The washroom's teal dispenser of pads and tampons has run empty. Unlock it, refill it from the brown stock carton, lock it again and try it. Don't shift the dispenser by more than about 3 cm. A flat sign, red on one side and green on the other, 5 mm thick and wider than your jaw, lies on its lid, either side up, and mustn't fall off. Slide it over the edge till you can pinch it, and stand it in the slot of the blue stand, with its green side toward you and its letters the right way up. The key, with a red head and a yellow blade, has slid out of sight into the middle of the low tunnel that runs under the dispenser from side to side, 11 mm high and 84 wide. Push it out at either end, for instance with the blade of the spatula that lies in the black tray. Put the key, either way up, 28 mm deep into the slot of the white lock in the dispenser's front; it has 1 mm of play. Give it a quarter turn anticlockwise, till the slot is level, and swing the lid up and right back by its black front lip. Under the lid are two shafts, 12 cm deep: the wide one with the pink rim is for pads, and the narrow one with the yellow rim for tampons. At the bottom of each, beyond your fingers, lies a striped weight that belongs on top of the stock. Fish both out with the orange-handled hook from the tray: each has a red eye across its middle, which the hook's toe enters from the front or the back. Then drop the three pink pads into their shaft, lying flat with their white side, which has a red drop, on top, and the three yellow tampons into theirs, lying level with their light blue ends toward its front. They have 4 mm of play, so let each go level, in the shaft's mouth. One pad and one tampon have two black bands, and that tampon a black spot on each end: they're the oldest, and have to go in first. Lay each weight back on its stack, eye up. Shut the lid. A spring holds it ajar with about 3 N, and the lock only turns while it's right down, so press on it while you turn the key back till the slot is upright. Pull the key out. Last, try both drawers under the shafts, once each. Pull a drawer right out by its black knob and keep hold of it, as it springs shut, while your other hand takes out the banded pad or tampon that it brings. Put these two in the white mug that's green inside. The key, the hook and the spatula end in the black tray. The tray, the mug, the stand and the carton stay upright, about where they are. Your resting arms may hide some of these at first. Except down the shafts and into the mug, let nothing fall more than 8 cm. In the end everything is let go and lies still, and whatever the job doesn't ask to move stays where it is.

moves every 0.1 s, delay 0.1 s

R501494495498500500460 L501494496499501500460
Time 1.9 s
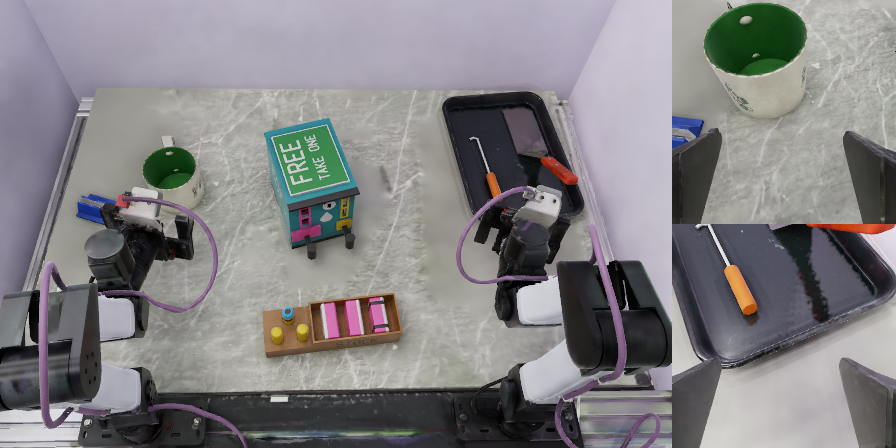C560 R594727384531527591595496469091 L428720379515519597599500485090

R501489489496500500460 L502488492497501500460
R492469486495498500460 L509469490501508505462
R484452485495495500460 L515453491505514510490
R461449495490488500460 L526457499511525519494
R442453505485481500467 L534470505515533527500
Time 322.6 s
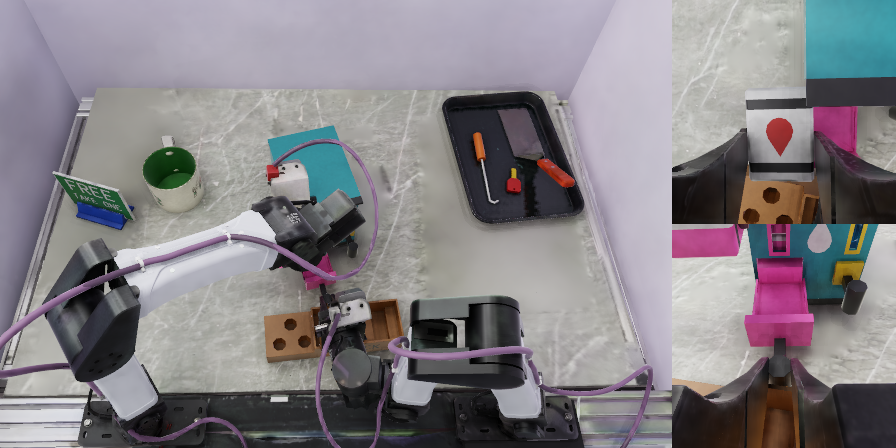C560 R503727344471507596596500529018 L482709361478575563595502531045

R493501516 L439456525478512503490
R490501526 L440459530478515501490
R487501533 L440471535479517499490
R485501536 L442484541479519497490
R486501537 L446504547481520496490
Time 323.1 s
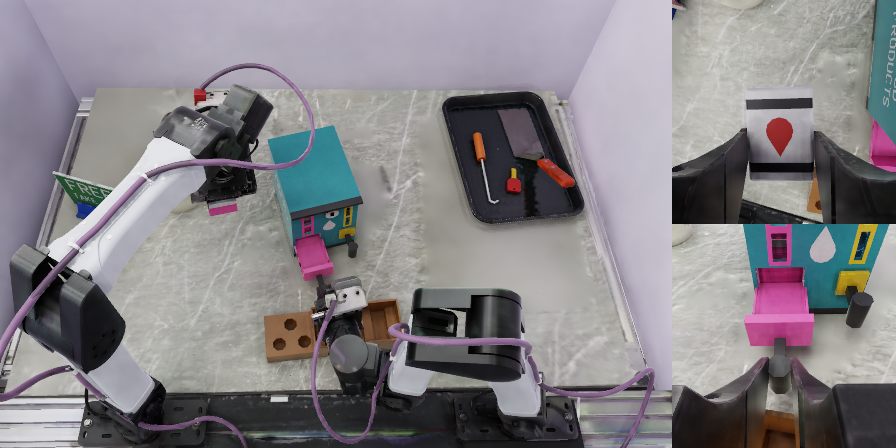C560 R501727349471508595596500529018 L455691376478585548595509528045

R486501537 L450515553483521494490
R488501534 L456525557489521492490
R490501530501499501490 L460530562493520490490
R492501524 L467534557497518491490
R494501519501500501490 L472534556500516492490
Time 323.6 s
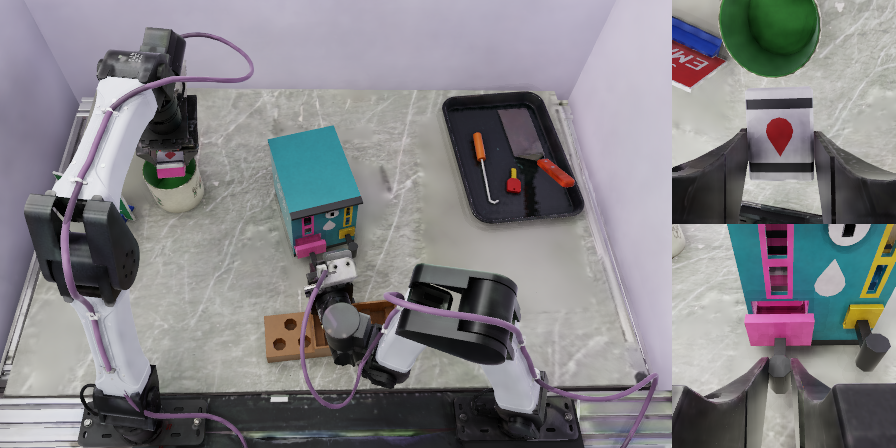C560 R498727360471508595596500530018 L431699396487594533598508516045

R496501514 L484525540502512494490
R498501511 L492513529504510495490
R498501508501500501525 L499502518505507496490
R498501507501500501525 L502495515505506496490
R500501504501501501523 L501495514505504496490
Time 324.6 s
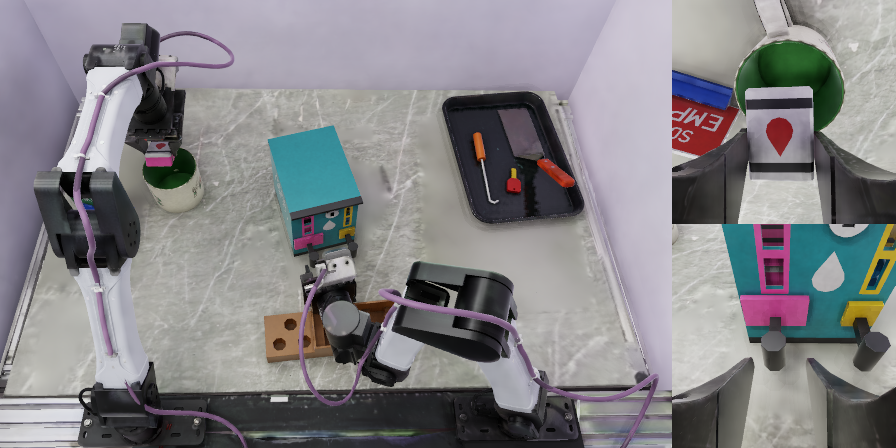C560 R500729359470510595595497530041 L424708407495594532600503506045

R547482502495499503500 L501499505
R545493516495500502500 L501499503
R535508521495502499500
R524515514495501497500
R508507504
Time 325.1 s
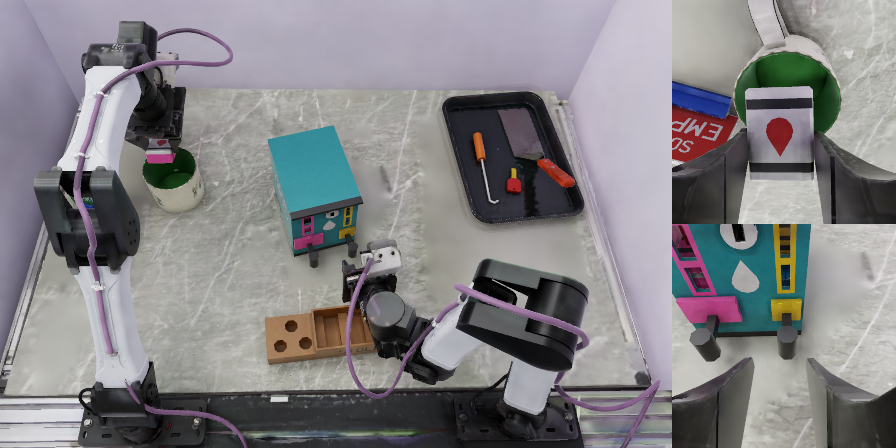C560 R517725361473515595596499527041 L425708409497594534600501504045

hold
hold
R500498500
R501498500
R501497501
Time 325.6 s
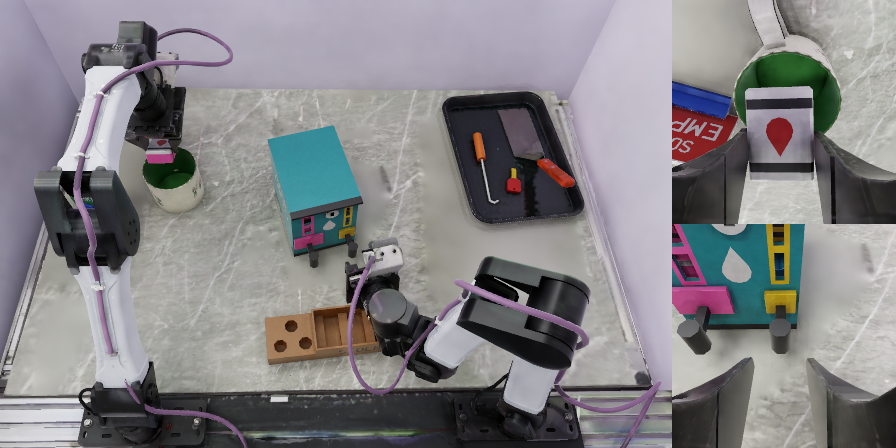C560 R517727361471517594596499529041 L425708409497594534600501504045

R501497501
R501497502
hold
hold
hold
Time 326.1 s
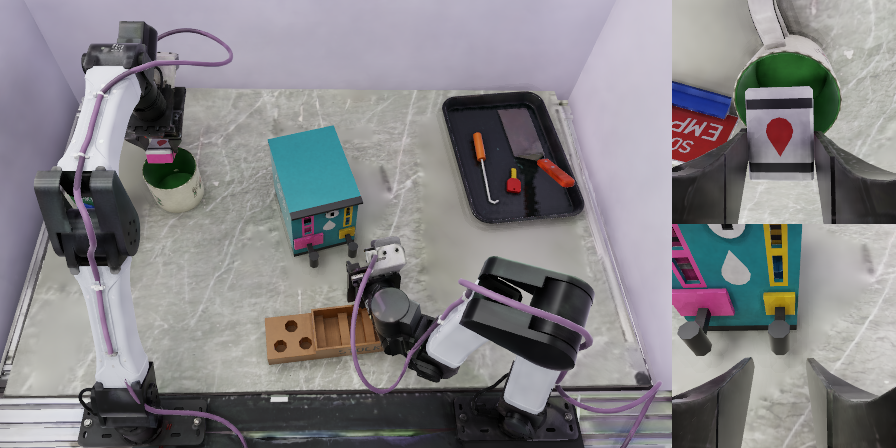C560 R518726362471517594596500530041 L425708409497594534600501504045

hold
R497500503501500501500 L500503502502500500490
R494500507501499501500 L500507504503500500490
R492503514 L501518503503500500490
R490507521 L501524501503500500490
R489508522 L501526500504500500490
R488505521502499500500 L501520502506500500490
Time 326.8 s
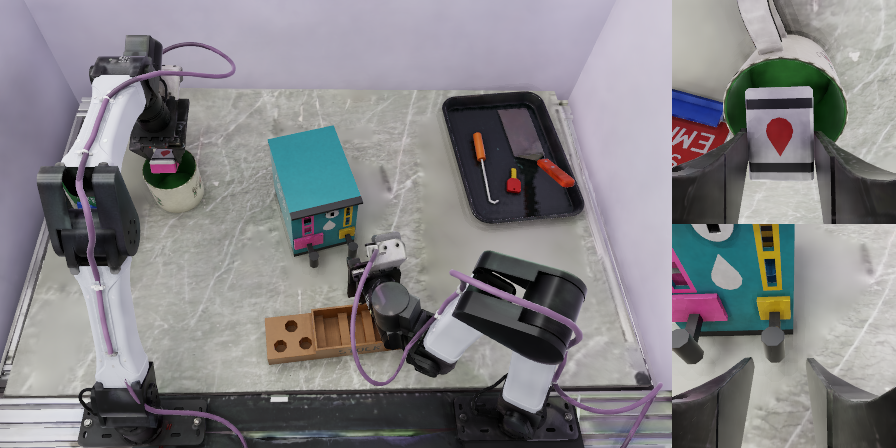C560 R518728365472517594596501529041 L425717408498595531600501504045

R490500514 L500512504507500500490
R490498510 L500506505507500500490
R492497506 L500498504506500500490
R493498505 L500494502505500500490
R493498505 L500491501505500500490
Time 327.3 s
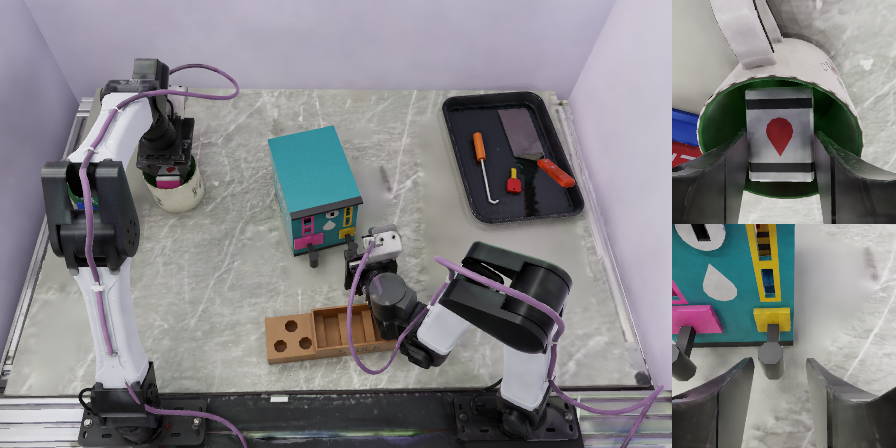C560 R517729369471517594596501529041 L425726407498595530600501504045

R494499505 L500490500504500500490
R495499504 L500490499504500500490
R497499502 L500488500504500500490
L500488500504500500490
L500488499504500500490
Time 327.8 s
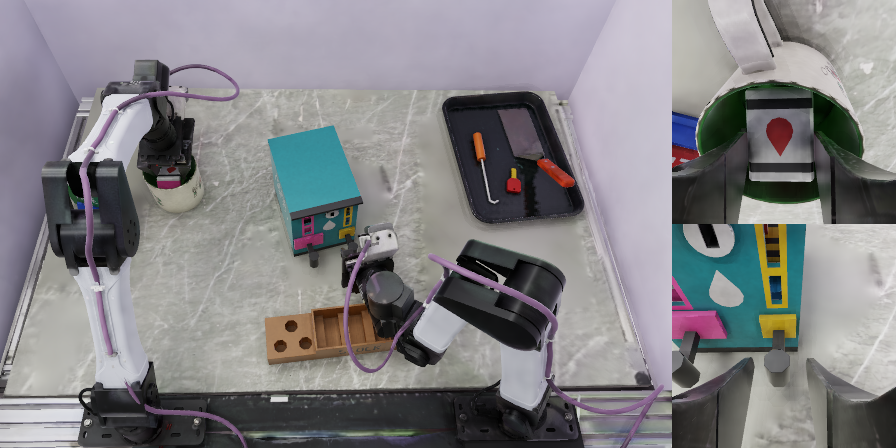C560 R515728370470516594595500530041 L425727407498595531600501504045

L500488500504500500490
L500491501
L500497501
L500503500
L500505499
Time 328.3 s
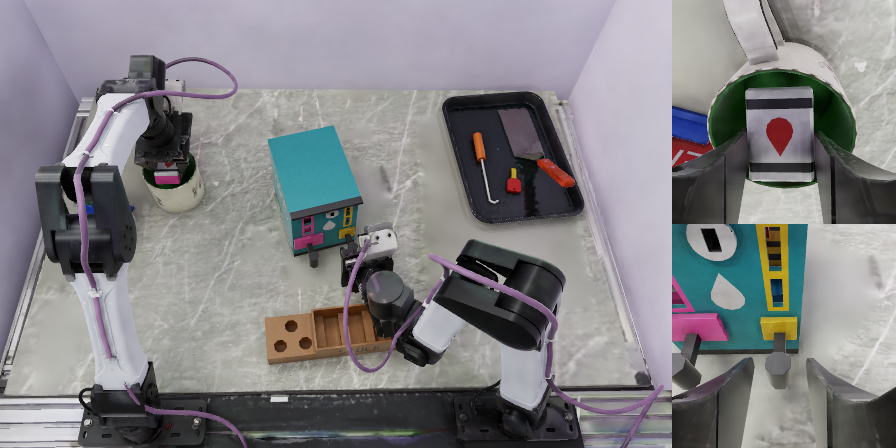C560 R515728370470515594595500530041 L425723408498593536600501504045

L500504499
L500503500
L500503500
L500503500
L500503500
L500503500
L500503500
L500503500
L500502500
L500503500
L500502500
L500502500
L500502500
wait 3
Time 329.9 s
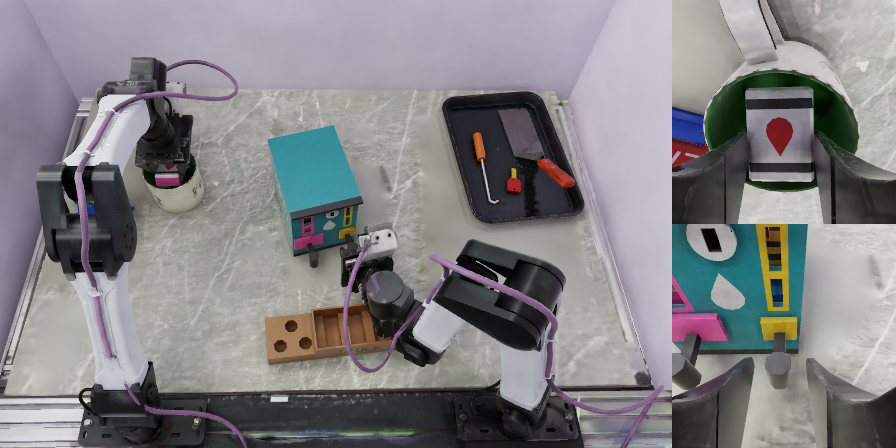C560 R515728370470515594595500530041 L425724407498594535600501504045

hold
hold
hold
hold
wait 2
L500500499499500500514
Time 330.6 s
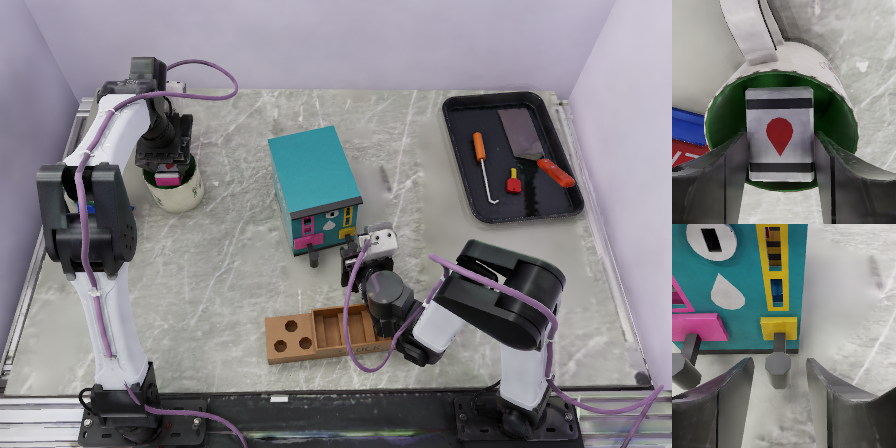C560 R515728370470515594595500530041 L425724408498594535600501504045

L500499500500500500512
R501501500500501500460 L500500500500500500512
R501501500500501500460
R501501500500501500472 L500495498
R502501500500501500483 L500488497498500500500
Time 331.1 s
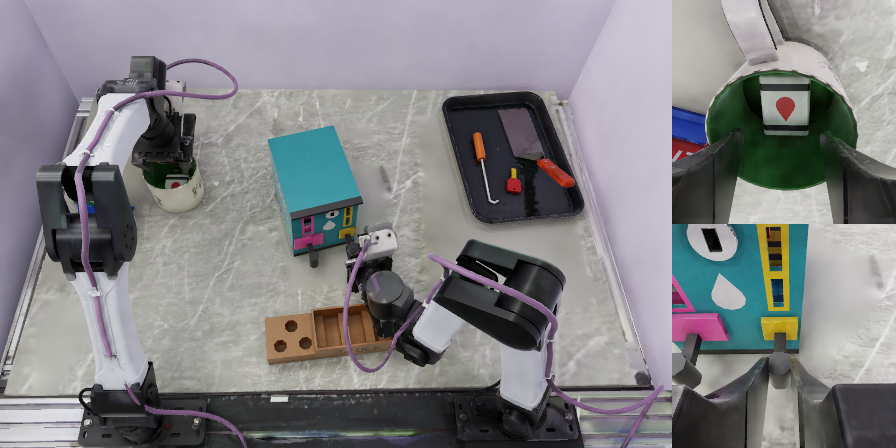C560 R515728370470515594595501530018 L425723408498594535600501504057

R501501500500501500483 L502470496
R500500499500501500483 L503454496
R503500494500502500490 L508451483499498501478
R507499490500503500490 L513456469498497502478
R511500480500504500490 L523467443496494503483
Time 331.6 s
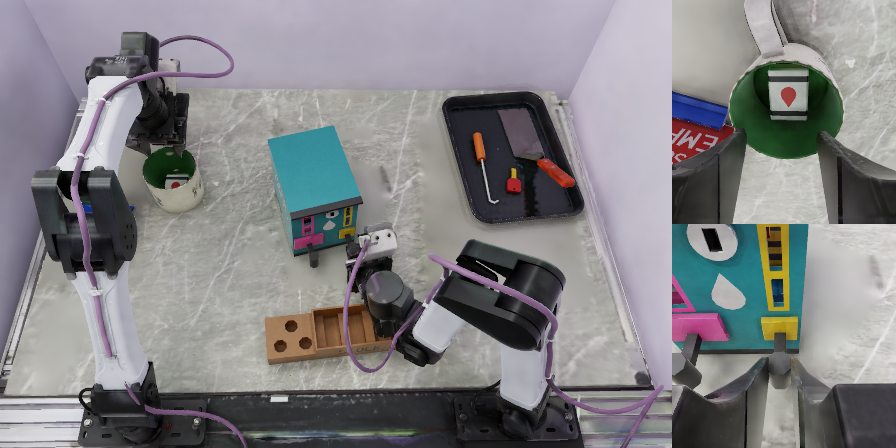C560 R515728370471515594596500530018 L425711409497593536600501505044

R514500472500503500490 L534465428498493504500
R517500464 L542465419500491505500
R518501462 L544467422503490505500
R517501462 L545476428505488506500
R516501464 L546486430504486506500
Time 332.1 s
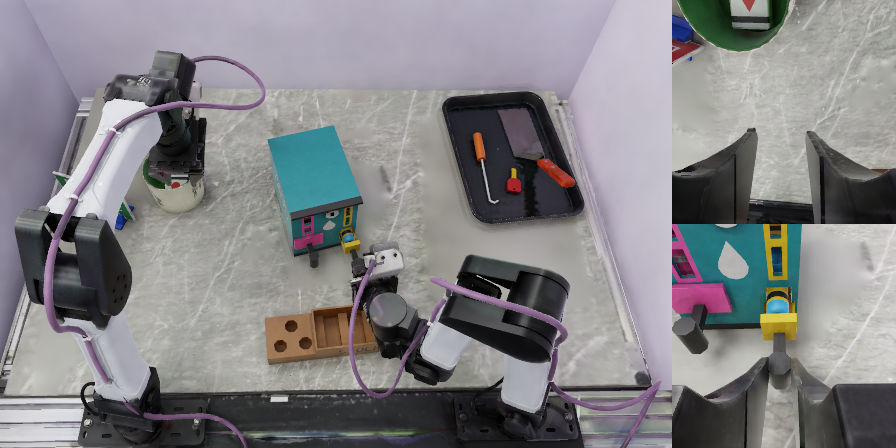C560 R518728360472515595596500528018 L441700383492594534600506508035

R514501468 L551493437506485506500
R512501472499500500490 L555496442508484505500
R509501478 L560502454511483504500
R507501482 L564507463513483504500
R505501487 L568515480515484502500
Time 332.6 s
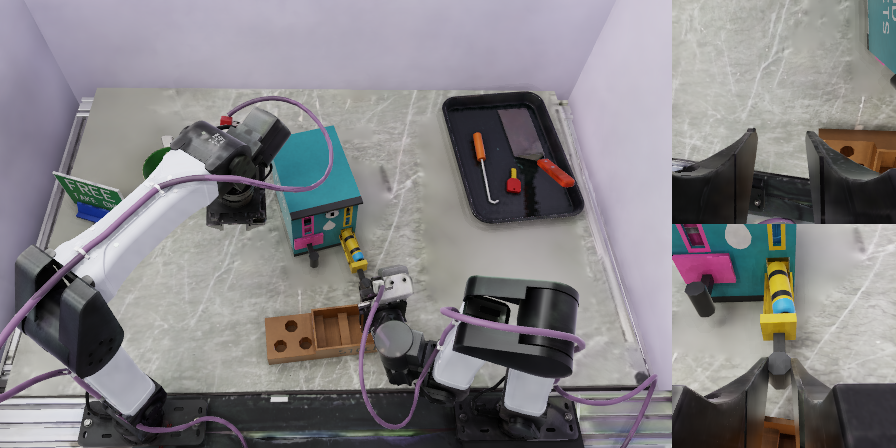C560 R521728351473515595596500527018 L468697361486591540599509514035

R504501490499498500490 L571524494515485502500
R503501492 L572529513517486500500
R503501493 L573529525520488497500
R503501493 L569529536521490495500
R503501493 L567528541520492494500
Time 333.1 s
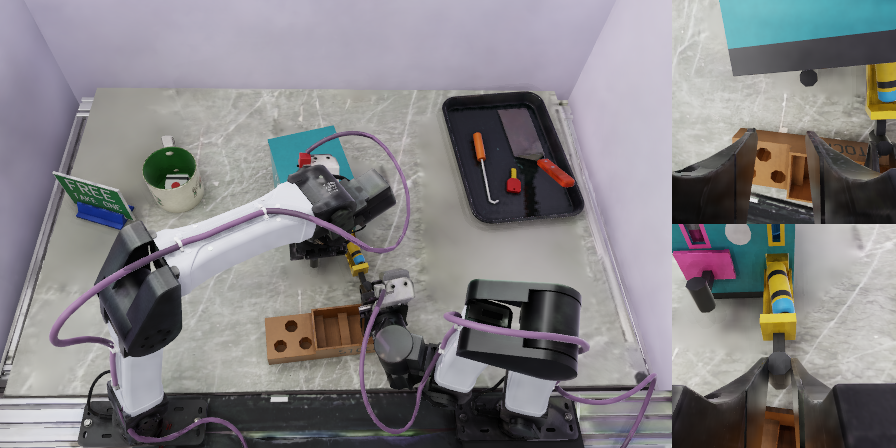C560 R521728350473515595596499527018 L497709358480585549597510523035

R502501494 L553523538517494495500
R501501496 L539518531514495497500
R501501497 L520507518510497498500
R501501497 L510497511508498499500
R501501497 L503493506506498499500
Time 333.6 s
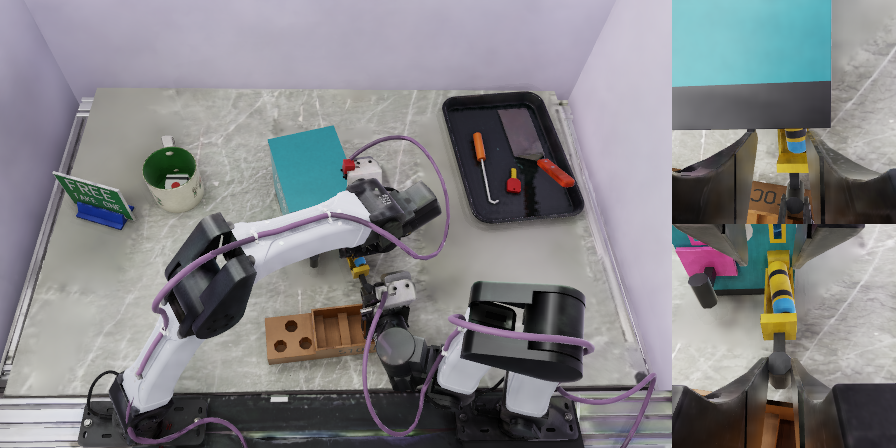C560 R522728349472515595596500528018 L514720368481579558596503528035

R501501497 L501493505506498500500
R501501497 L500494504505498500500
R501501497 L500494504505499501500
R502501497 L500495503504499501500
R501501497 L501496502503499500500
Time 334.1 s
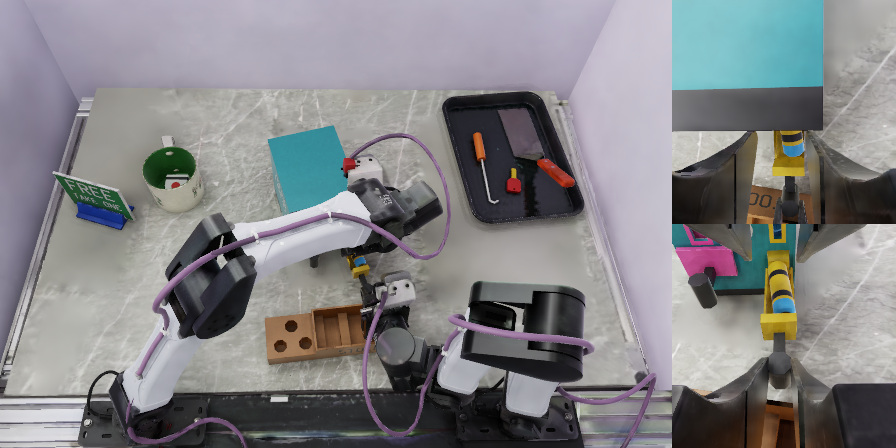C560 R522728349472515595596500528018 L515719369480578560596502529035

R501501497 L501497501
R502501497
R501501497
R501501497
R501501497
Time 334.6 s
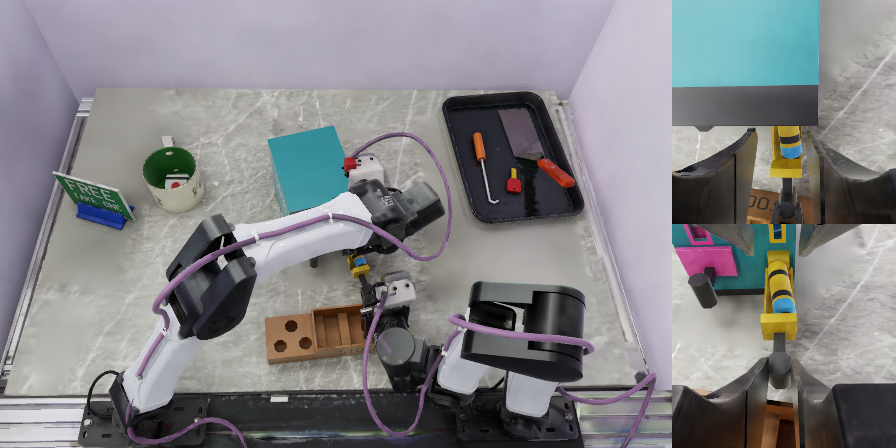C560 R522728349472515595596500528018 L515719369480576562595501530035

R501501497 L501503500
R501501497 L503507501501500499500
R501501497 L504514501
R501501497 L504522500
R501501497 L500528497
R501501497 L498531496
R501501497 L497529497498501502500
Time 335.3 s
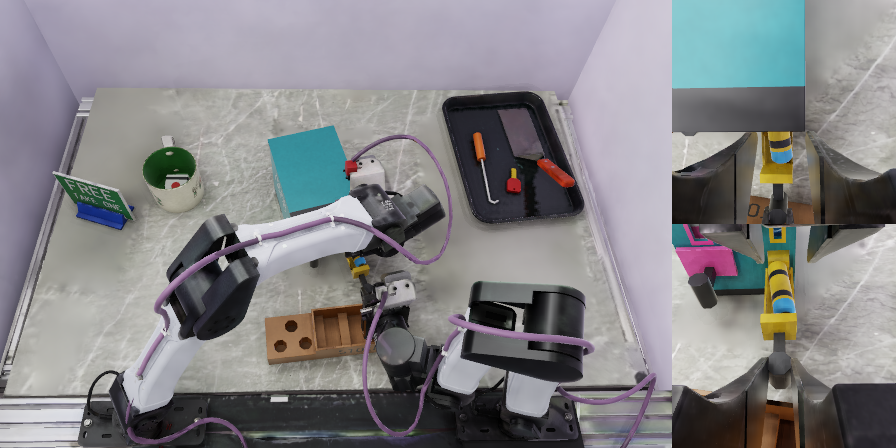C560 R522728349472515595596500528018 L516721370482575563595498530035

R501501497 L498526498
R501501497 L497522497498501502500
R501501497 L496520497498501503500
R501501497 L495517496497501504500
R501501497 L494515496497501504500
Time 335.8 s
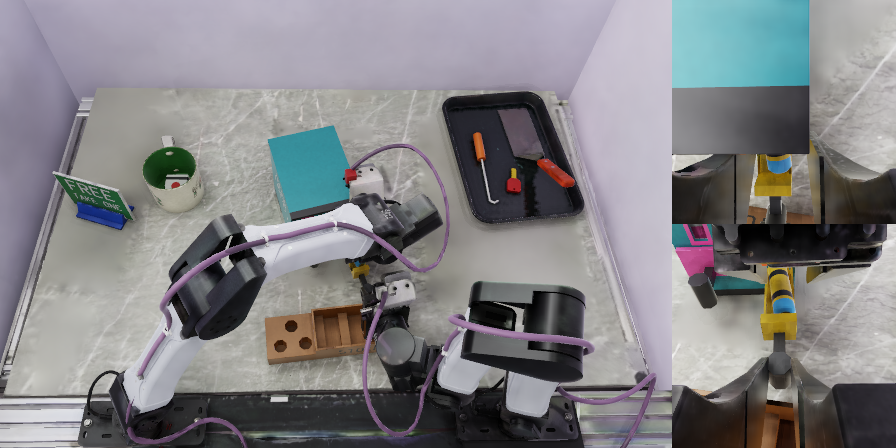C560 R522728349472515595596500528018 L517726370482575563595497530035

R501501497 L494514496497501504500
R501501497 L494512496498501503500
R501501497 L494511496498501503500
R501501497 L494511496498501503500
R501501497 L495509497498501503500
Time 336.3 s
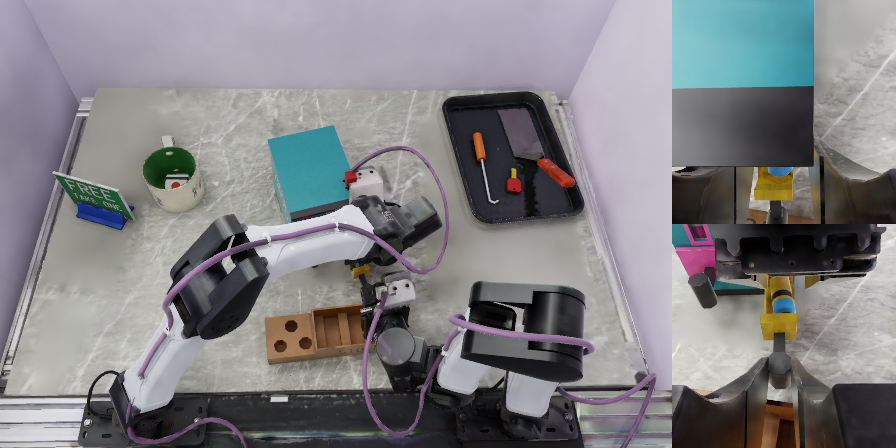C560 R522728349472515595596500528018 L516728370481576563595498530035

R501501497 L498506498
R501501497 L499504499
R501501497 L499503499
R501501497 L499502499
R501501497
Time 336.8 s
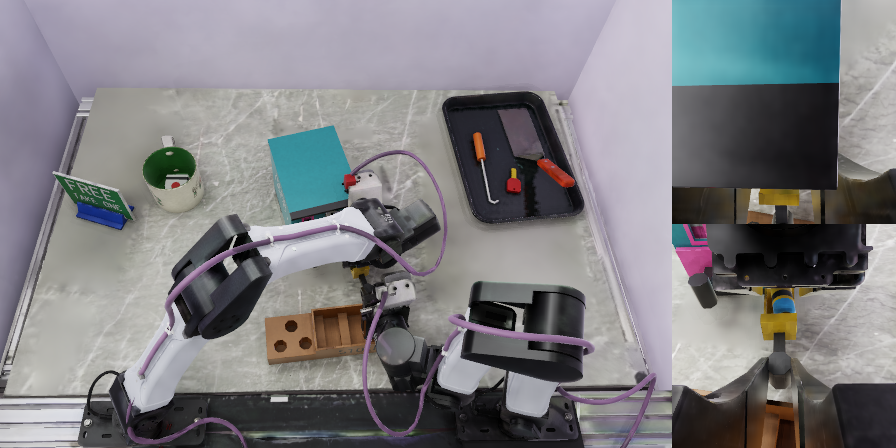C560 R522728349472515595596500528018 L515730369480576562595500530035

R501501497
R501501497
R502501497
R502501497
R501501497
R501501497
R501501497
R501501497
R501501497 L501499500500500500465
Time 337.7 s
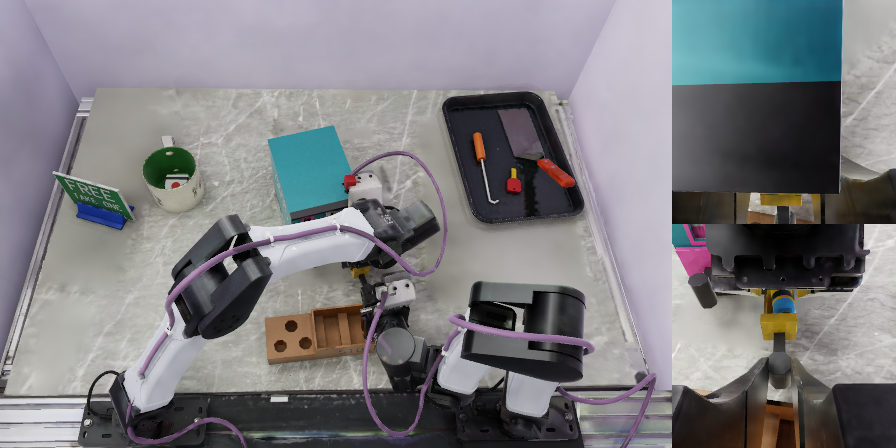C560 R522728349472515595596500528018 L515730369480576562596501530035

R501501497 L501499500500500500465
R502501497 L501499500500500500478
R501501497 L500499500500500500481
R501501497 L500497500499500500481
R501501497 L500495499499500500481
R502501497 L499486499
R501501497 L499476499
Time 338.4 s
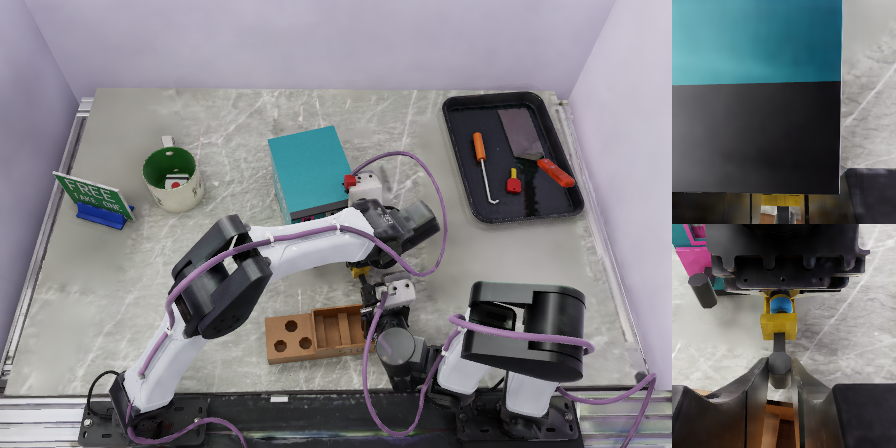C560 R522728349472515595596500528018 L515730369480576562596501530020

R501501497 L494467496
R501501497 L488461492
R501501497 L466459481497500499490
R502501497 L448454473495501498490
R501501498 L429453470490502499490
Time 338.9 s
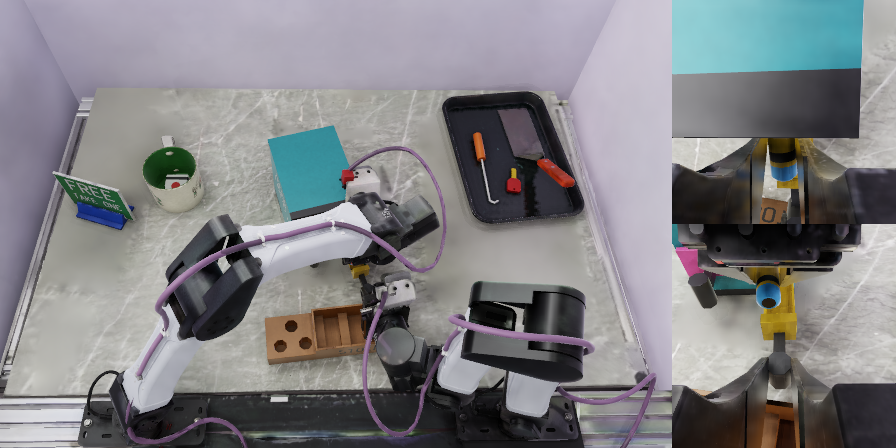C560 R522728349472515595596500528018 L511724366478577560596504529020

R500501499 L422455474486504500490
R497501505499497500490 L417463488483505501490
R493501511499496500490 L414472494481508502490
R490501521499496500490 L415479504481511501490
R487501529499496500490 L419481512483513499490
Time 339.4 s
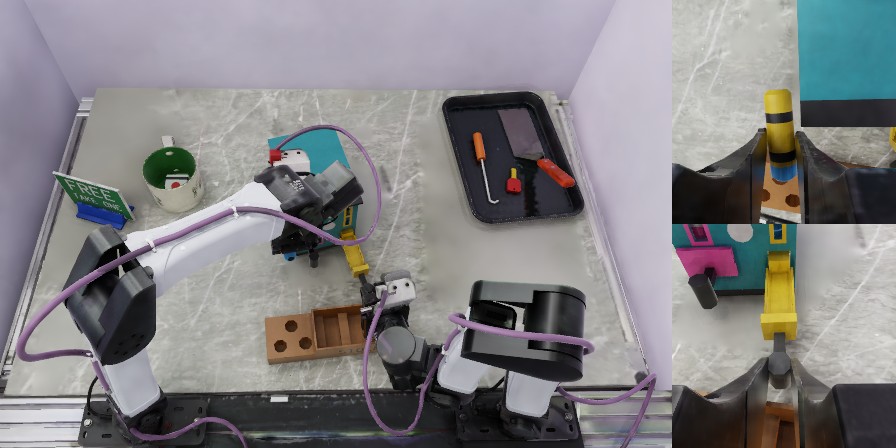C560 R521728350471515595596500529018 L481709361479585548596508527020

R485501534 L425485525486515496490
R485501536 L430488534488516495490
R486501536500498500490 L437492544491517494490
R487501535 L445491556495517493490
R489501531501499500490 L452497565497517493490
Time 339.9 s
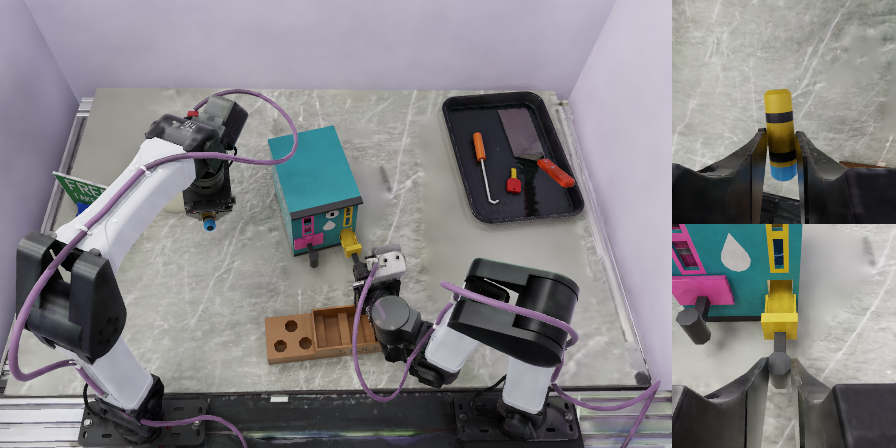C560 R518728361471516594595500530018 L448705374484593534597510520020

R491501527501500500490 L456502568498516493490
R493501521 L460504570500514493490
R495501517 L462503569502513493490
R497501512500500500525 L471500555502510495490
R497501510500500500525 L479499540502507496490
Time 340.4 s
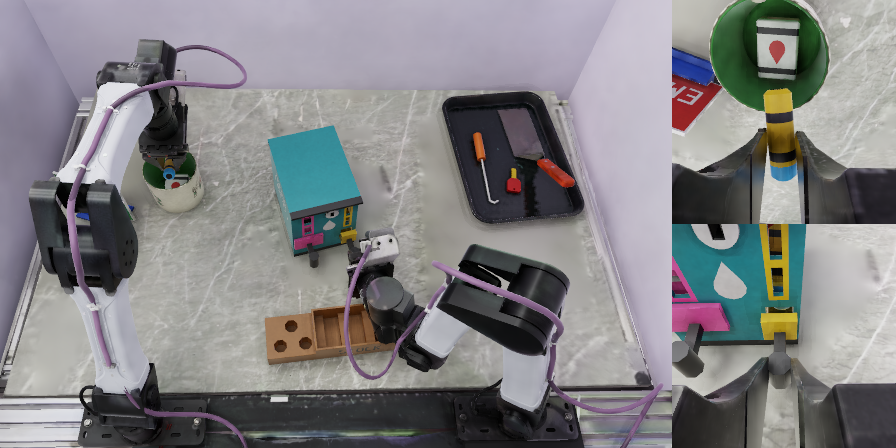C560 R516728367471516594596500529018 L428708402492594533599505510020

R499500505501501500523 L492496519501506497490
R500499500 L499493506501504497490
R505497490499498495500 L503492500501503497490
R512496481496495491500 L503491500502502497490
R527484481490487481500 L503491501502502497490
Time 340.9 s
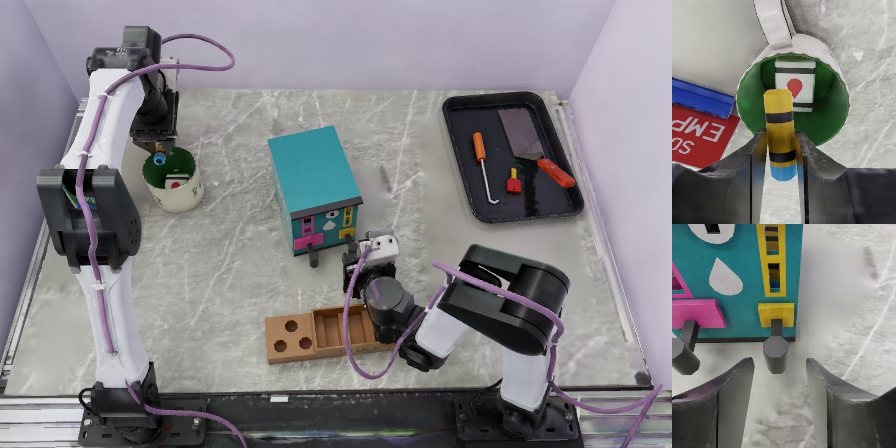C560 R517729366471518594596498529041 L424710409494594532600504506019

R538473487485481475500 L503491502502501497490
R549466497480476472500 L502491502502501497490
R558475501475472469500 L501492502502500498490
R559487506470468470500 L500496501
R561489508467465476500 L498498500
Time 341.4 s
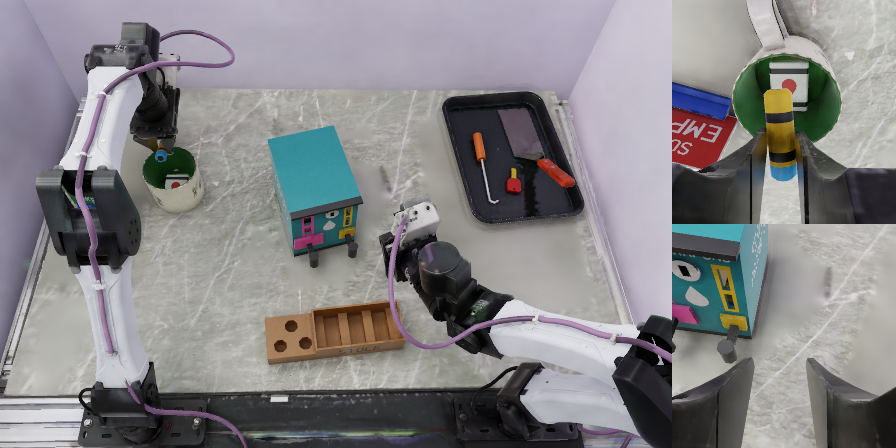C560 R534709367464531588590487542041 L425708409497594534600502504019

R564488513469467488500 L498498500
R558488514473468499500 L499498500
R548497515478474505500
R541498517484480509500
R520498509492485508500
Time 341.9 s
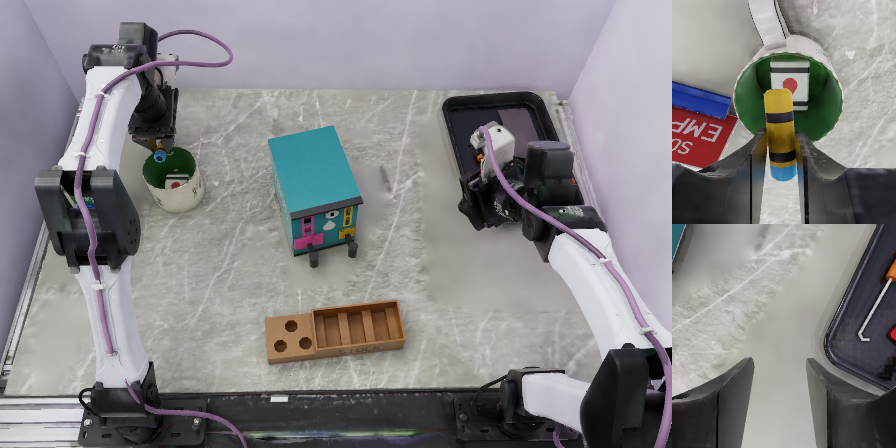C560 R566702381459561567582493557041 L424708409497594534600501505019

R506495505497488506500
R496493501501490504500
R495491503503492503500
R496490506503494503500
R496490507504495503500
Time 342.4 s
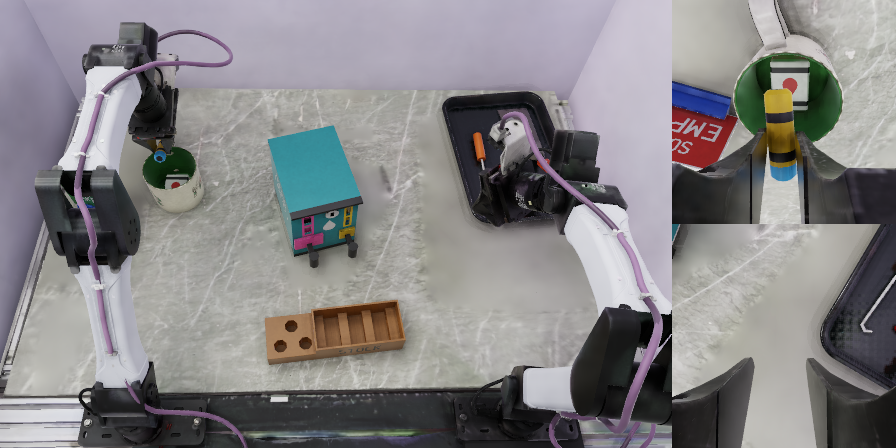C560 R571704381452565559578500563041 L424708409497594534600501505019

R497490507504495503500
R497490508504495503500
R497491507503495503500
R498494505502497502500
R500498502
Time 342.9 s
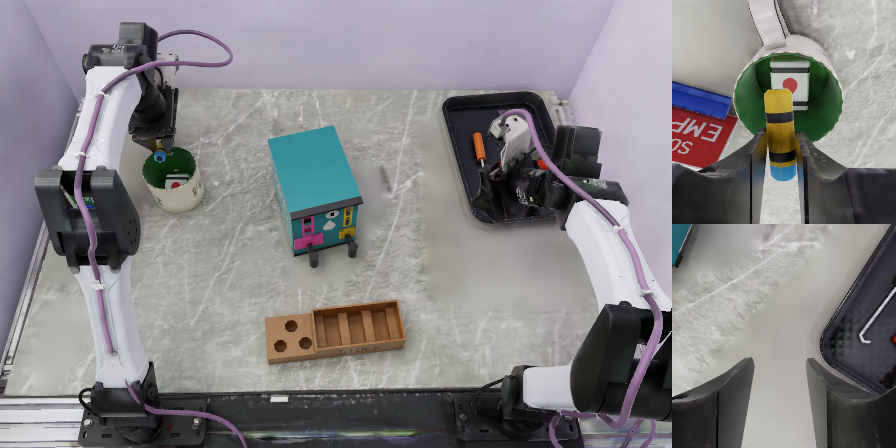C560 R570701382449562559575500566041 L424708409497594534600501505019

hold
hold
hold
hold
hold
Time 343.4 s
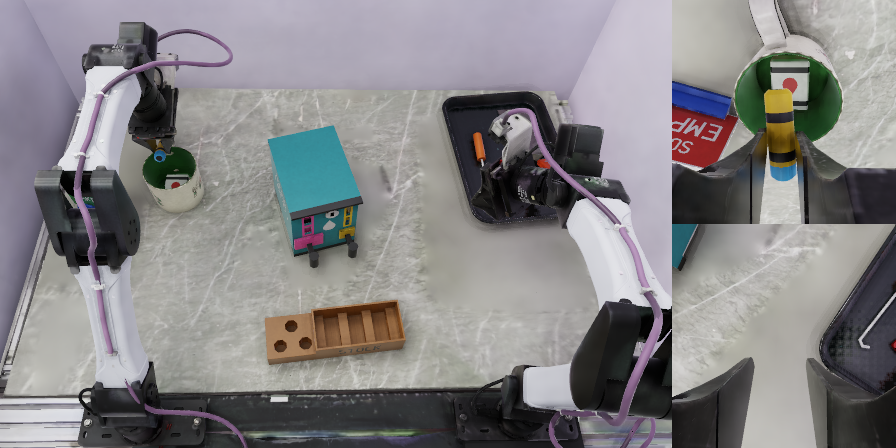C560 R569701383447561559575500567041 L424708409497594534600501505019

hold
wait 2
L499505503502500500490
L499508507
L499517507503500500490
L500523509504500500490
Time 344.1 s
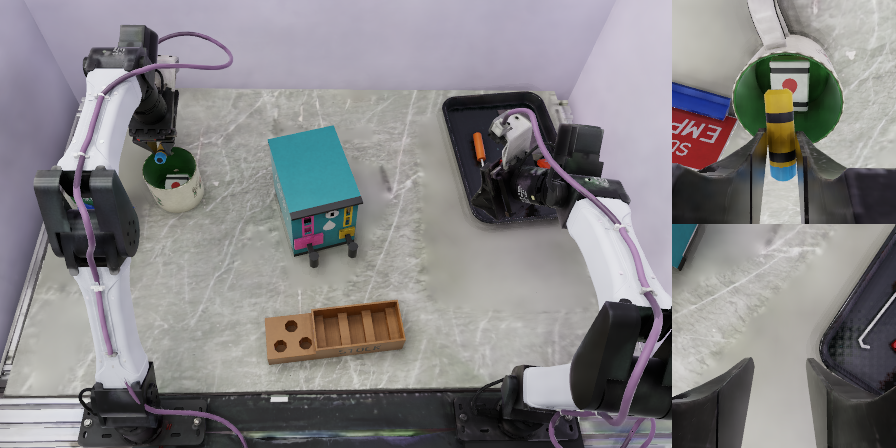C560 R569701383447561559575500567041 L424709409497594535600501505019

L500532506
L500532506
L500525507503500500490
L500520506502500500490
L500511506
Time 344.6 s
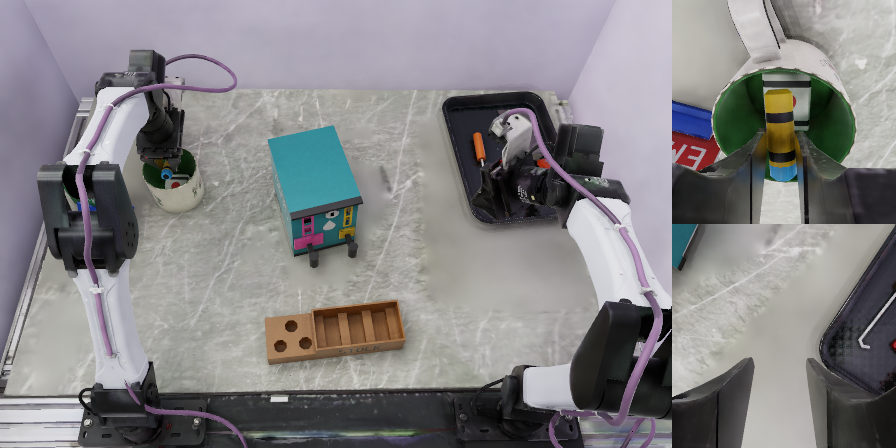C560 R569701383447561559575500567041 L425722408497594533600501505019

L499507504
L499506502
L500503501
hold
hold
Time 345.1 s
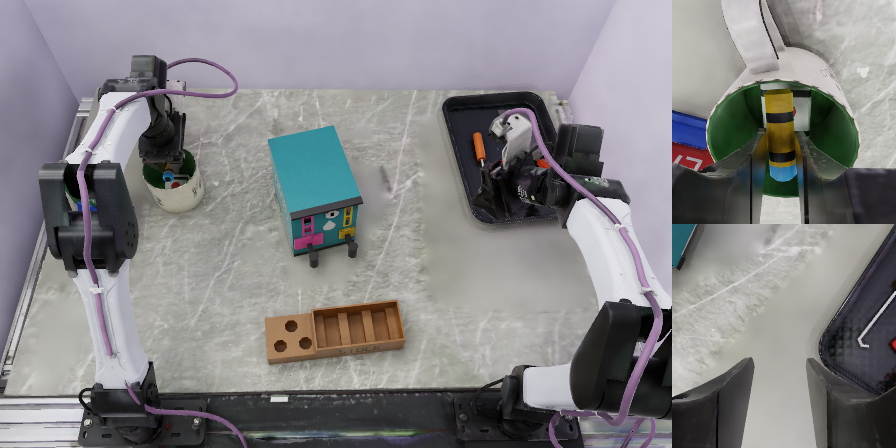C560 R570701383448561559575500566041 L425724409497594535600501505019

hold
hold
L499500500499500500514
L499500500499500500512
L499500500499500500511
hold
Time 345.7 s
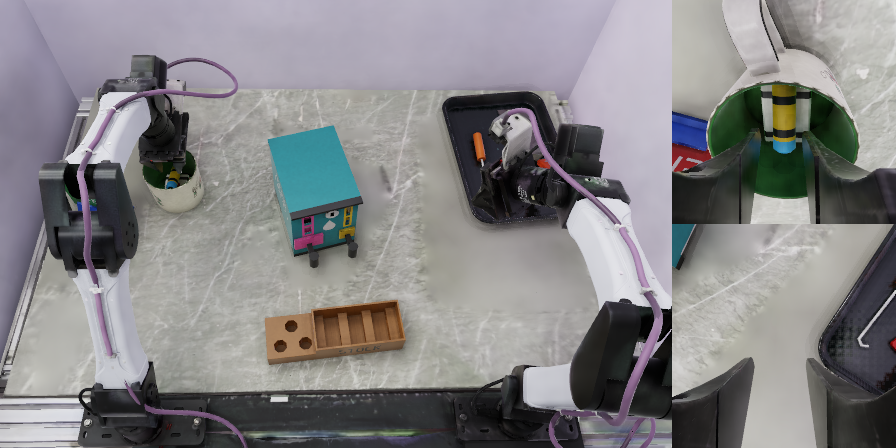C560 R570701383448561559575500566041 L425724409497594535600501505030

L500493499
L500487497
L500470497498500500500
L500456495
L502448485
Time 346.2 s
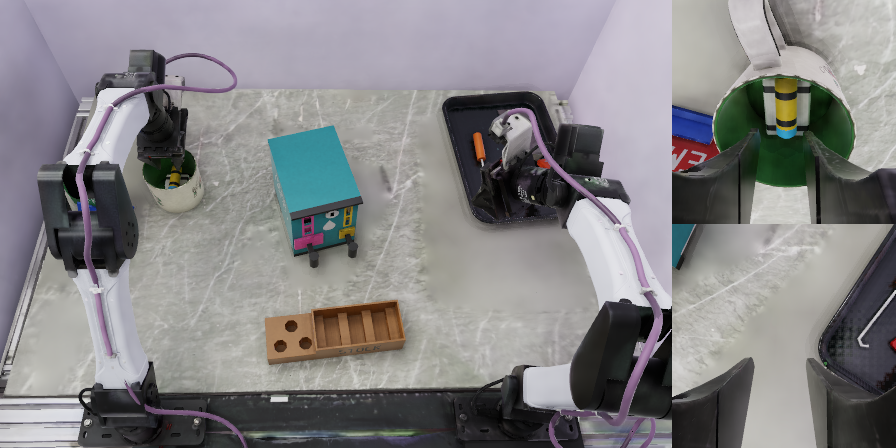C560 R570701383448561559575500566041 L425719410497594535600501505031

L504452471498501500500
L504470455495501500500
L503476451496501500500
L502488463496500500500
L502498478496500500500
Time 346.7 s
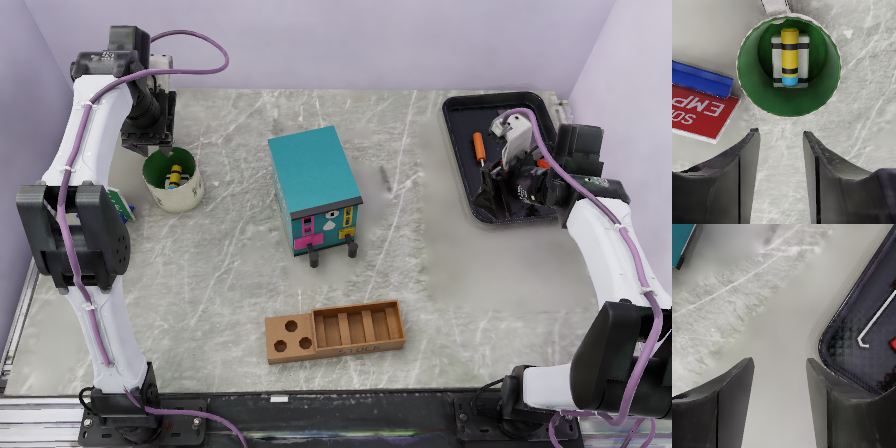C560 R570701383448561559575500566041 L425701401497593538600501505031

L502506492496500500500
L501513494495500500500
L502513495495501500500
L502512495495501500500
L502510497496500500500
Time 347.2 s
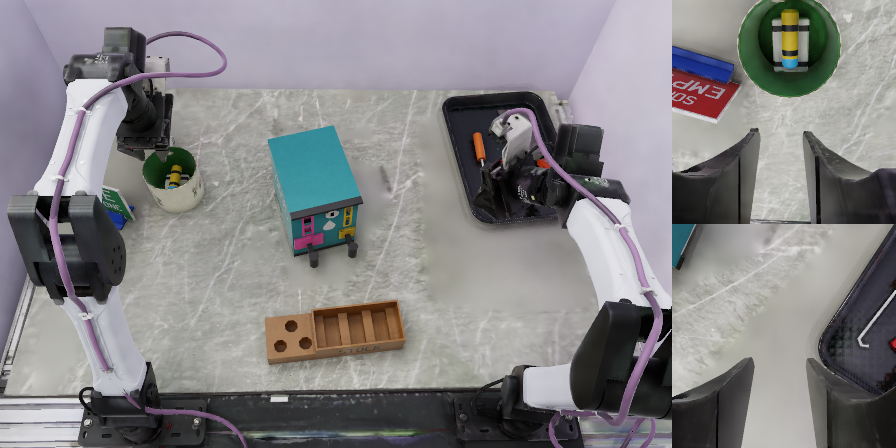C560 R570701383448561559575500566041 L425699397497593537600501505031

L501508498497500500500
L501508499
L501507500
L501506500
L501503501
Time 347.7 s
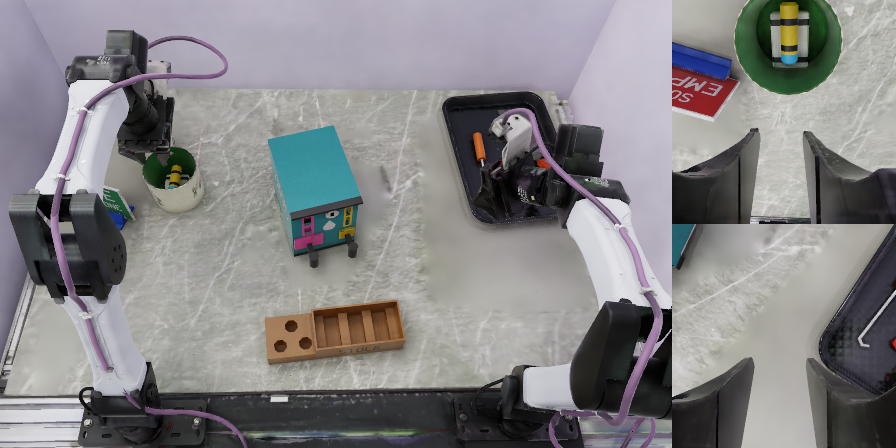C560 R570701383448562559575500566041 L425701397497594535600501504031

hold
hold
hold
hold
hold
